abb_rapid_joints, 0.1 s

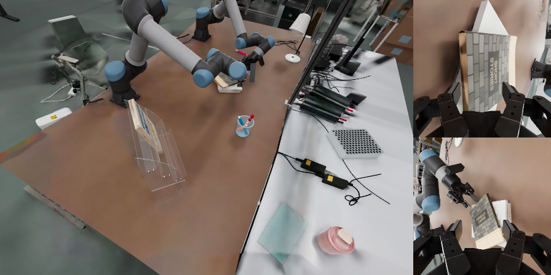R joints -181 -61 82 -100 -36 -29, 645 -207 236, -11 81 -57, 32 -51 -80, 59. L joints -214 -44 82 -129 -143 -2, 565 87 79, -43 -67 -60, -30 -52 80, 60. Camera 861 -1165 856, -23 57 -79, 89 45 7
T_ROB_R: MoveAbsJ [-180.7,-60.7,82.4,-100.1,-35.7,-28.5], vmax, fine, tool0;
T_ROB_R: g_MoveTo 59.1;
T_ROB_L: MoveAbsJ [-213.6,-43.7,81.9,-129.4,-143.1,-2.5], vmax, fine, tool0;
T_ROB_L: g_MoveTo 59.6;

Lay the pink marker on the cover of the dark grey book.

T_ROB_L: MoveAbsJ [-211.4,-47.9,79.3,-120.5,-142.8,0.8], vmax, fine, tool0;
T_ROB_L: g_MoveTo 59.8;
